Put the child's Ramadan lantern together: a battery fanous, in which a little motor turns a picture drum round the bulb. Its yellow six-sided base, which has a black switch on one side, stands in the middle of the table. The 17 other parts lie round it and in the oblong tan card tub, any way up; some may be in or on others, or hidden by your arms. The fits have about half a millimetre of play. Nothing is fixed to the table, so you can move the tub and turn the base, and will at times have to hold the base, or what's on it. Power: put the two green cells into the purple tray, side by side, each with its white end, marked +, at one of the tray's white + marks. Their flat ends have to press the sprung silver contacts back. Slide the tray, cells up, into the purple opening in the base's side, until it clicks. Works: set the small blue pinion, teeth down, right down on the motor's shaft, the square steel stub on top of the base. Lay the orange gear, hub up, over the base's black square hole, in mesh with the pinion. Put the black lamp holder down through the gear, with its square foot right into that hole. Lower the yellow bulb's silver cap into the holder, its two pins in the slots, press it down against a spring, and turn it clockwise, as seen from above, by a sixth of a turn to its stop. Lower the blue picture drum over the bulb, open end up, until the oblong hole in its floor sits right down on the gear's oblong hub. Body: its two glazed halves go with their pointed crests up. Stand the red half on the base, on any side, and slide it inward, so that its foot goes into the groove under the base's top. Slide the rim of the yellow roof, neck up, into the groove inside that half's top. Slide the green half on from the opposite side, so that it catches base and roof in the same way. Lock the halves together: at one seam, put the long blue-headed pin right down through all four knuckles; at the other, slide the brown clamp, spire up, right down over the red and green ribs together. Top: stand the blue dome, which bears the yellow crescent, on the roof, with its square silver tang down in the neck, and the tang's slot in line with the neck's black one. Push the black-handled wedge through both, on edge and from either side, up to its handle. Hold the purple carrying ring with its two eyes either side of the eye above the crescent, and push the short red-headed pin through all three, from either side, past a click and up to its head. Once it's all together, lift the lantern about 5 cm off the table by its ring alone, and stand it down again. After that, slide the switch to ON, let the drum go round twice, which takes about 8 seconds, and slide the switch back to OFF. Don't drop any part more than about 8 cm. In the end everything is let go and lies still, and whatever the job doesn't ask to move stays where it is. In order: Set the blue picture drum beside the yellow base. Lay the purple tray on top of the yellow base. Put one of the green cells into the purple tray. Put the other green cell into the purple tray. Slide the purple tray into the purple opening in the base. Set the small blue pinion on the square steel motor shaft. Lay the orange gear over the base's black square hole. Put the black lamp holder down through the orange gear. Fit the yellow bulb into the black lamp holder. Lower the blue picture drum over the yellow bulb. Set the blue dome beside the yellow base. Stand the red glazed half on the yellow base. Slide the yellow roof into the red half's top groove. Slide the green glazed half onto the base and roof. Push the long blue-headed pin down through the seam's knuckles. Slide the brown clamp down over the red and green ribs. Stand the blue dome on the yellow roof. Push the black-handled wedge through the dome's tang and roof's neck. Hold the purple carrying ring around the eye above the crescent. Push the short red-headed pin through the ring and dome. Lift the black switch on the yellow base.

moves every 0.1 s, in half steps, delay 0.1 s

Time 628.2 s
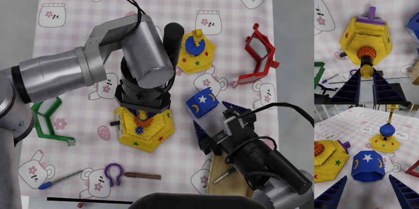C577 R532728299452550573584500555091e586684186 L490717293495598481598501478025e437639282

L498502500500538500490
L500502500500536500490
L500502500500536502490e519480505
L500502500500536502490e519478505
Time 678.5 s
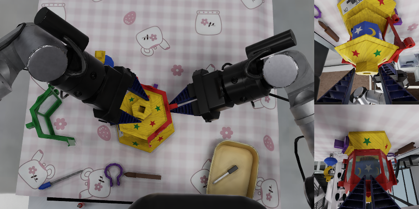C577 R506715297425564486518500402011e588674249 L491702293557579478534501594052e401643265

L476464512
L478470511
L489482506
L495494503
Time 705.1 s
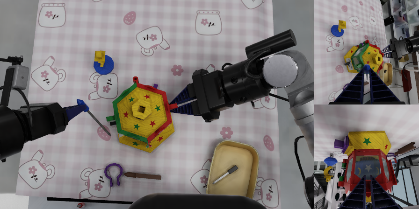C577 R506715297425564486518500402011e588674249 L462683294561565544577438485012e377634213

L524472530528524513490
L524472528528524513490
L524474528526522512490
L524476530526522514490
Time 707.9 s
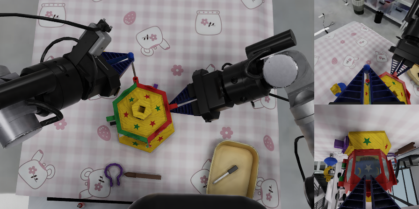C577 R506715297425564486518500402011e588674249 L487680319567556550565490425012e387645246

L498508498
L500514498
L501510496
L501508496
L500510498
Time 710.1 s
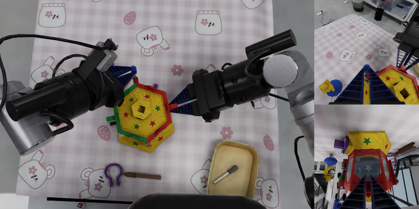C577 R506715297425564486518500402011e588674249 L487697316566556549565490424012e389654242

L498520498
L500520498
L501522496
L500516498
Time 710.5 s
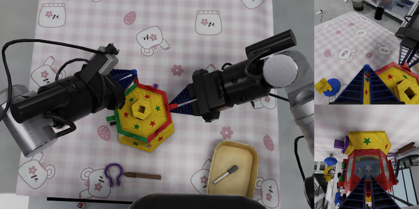C577 R506715297425564486518500402011e588674249 L487701316566556549565490424012e390657241

L498514498
L498512498
L500512498
L500512498
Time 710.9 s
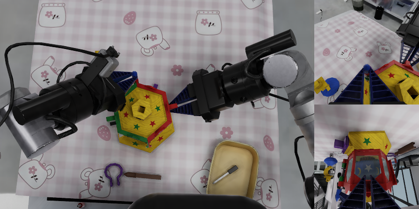C577 R506715297425564486518500402011e588674249 L487703316566556549565490424012e390658240

L500512500
L500508500
L500504500
L498504500
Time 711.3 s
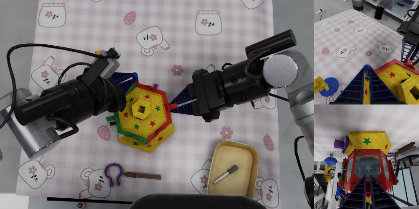C577 R506715297425564486518500402011e588674249 L487705316566556549565490424012e390659240

L498504500
L498504498
L498504498
L500504500
L500504500
L498504498
L498504498
L498504500
L498504500
L498504498
L498504498
L498504500
L498504500
L498504498500500500514
L498504498500500500511
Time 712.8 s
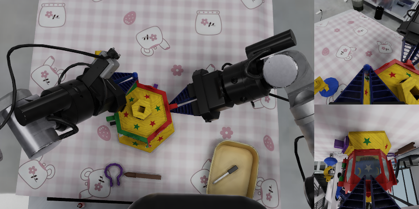C577 R506715297425564486518500402011e588674249 L487705316567556550565490424013e390659240

L498504500500500502508
hold
hold
hold
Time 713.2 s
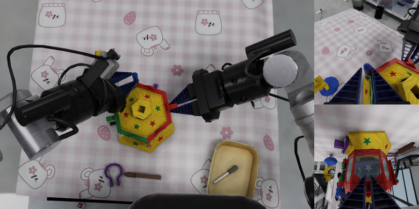C577 R506715297425564486518500402011e588674249 L487706315566556549565490424023e390659239

L496496497
L493494495
L482482485
L473474477
L473474479
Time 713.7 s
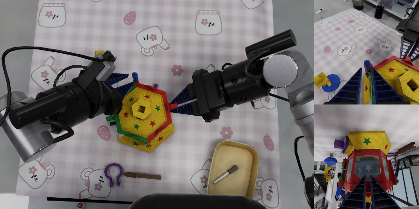C577 R506715297425564486518500402011e588674249 L485704314566557549565491424023e388657238

L477478482
L487486490
L497496495
hold
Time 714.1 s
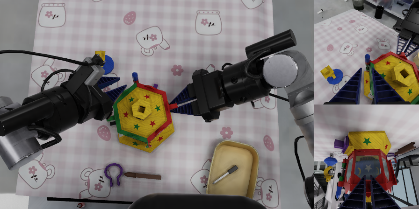C577 R506715297425564486518500402011e588674249 L480700311566557549565491424023e384651235

hold
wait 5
L489490492
L478480484
L465464468500502502500
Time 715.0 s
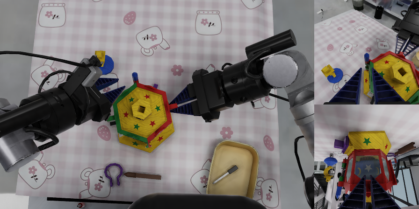C577 R506715297425564486518500402011e588674249 L479699309566556549565490424023e383646233

L457452455497504504500
L470448447496512512500
L487450441493520519500
L503466442492526523500
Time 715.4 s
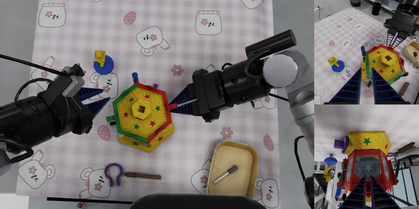C577 R506715297425564486518500402011e588674249 L472689299566562543561491421023e379626229

L511484445494528525500
L515504446494528523500
L517516446497528522500
L517532446496530524505
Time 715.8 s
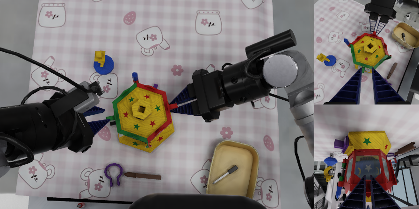C577 R506715297425564486518500402011e588674249 L474688287560575527545495411023e380621233

L517540446496532524505
L516546450497530522505
L514550452497528520500
L509534467498518514500
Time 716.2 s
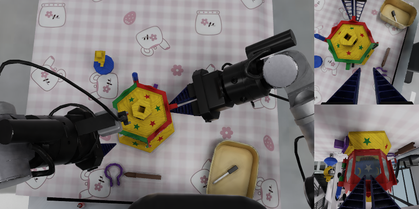C577 R506715297425564486518500402011e588674249 L476695277552585514528499404028e382632241

L509536471500518512500
L508550465499522516500
L508546463498520514500
L509548471500518512500
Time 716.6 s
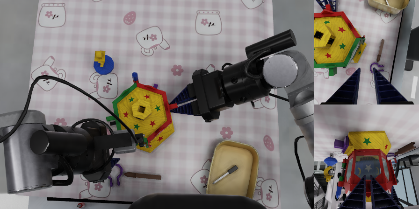C577 R506715297425564486518500402011e588674249 L478706269542591505512500401029e388643248

L507558471500520514500
L507562467498518514500
L504556474500514512500
L503548480498512510500
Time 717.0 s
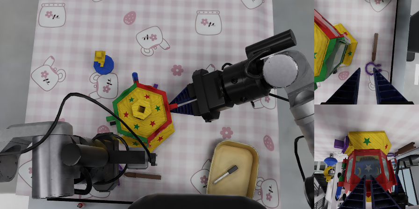C577 R506715297425564486518500402011e588674249 L479717263534594501499501400029e394652252

L503542484499510508500
L500534488499508506500
L500528488499506504500
L499520494499504504500
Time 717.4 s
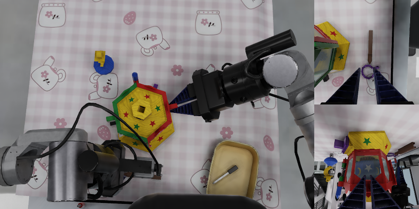C577 R506715297425564486518500402011e588674249 L480725260529596498493501400029e398658253

L499518492499504504500
L501516496
L501514496500504502500
L499512496
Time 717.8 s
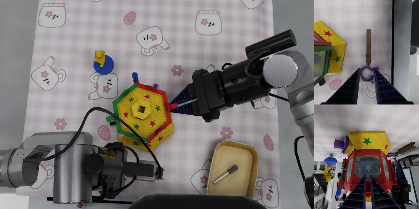C577 R506715297425564486518500402011e588674249 L480728259528596498490500400029e399660253

L499510496500502502500
L501512496
L500512498499502504500
L498508498
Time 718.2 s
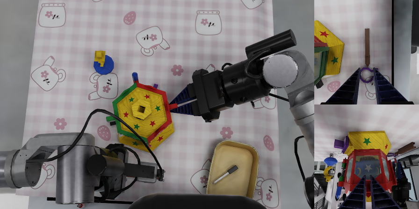C577 R506715297425564486518500402011e588674249 L480730259527596497489500401029e399661253

hold
hold
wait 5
L502508498
L506518499
